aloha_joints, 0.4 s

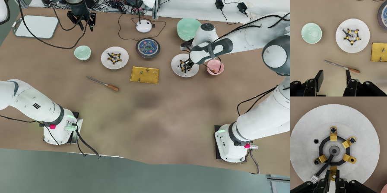R joints 17 17 11 -133 -6 149 -4, 452 -276 76, -1 0 -100, 62 -79 -1, 14. L joints -28 -18 4 -125 2 106 -26, 422 352 384, 0 0 -100, 2 -100 0, 46. Camera -230 -12 1044, 40 3 -92, 9 -100 1
[-0.488, -0.321, 0.063, -2.181, 0.033, 1.855, -0.446, 0.52, 0.293, 0.291, 0.198, -2.327, -0.107, 2.595, -0.074, 0.16]

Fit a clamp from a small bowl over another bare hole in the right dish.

[-0.488, -0.321, 0.063, -2.181, 0.033, 1.855, -0.446, 0.52, 0.296, 0.323, 0.192, -2.315, -0.119, 2.614, -0.076, 0.00]
